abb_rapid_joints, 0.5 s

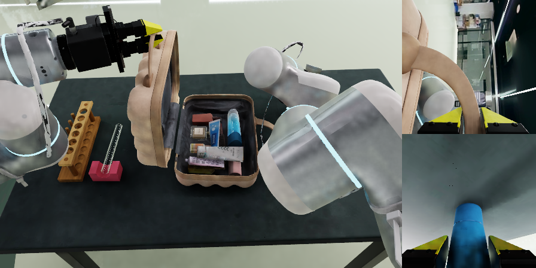R joints 50 -92 -76 95 -36 73 -77, 857 -320 50, 50 -54 -68, 73 68 0, 38. L joints 58 -50 -71 122 13 75 -12, 649 123 376, 35 -94 -2, -2 -3 100, 14. Camera 99 20 699, 65 2 -76, 0 -100 -3
T_ROB_R: MoveAbsJ [50.5,-91.7,-76.5,95.4,-36.2,72.7,-76.8], vmax, fine, tool0;
T_ROB_R: g_MoveTo 37.8;
T_ROB_L: MoveAbsJ [58.1,-50.0,-70.7,121.5,12.9,75.2,-11.9], vmax, fine, tool0;
T_ROB_L: g_MoveTo 13.8;

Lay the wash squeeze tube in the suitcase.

T_ROB_R: MoveAbsJ [54.0,-81.5,-69.4,94.4,-32.7,62.7,-82.2], vmax, fine, tool0;
T_ROB_R: g_MoveTo 0.0;
T_ROB_L: g_MoveTo 0.0;
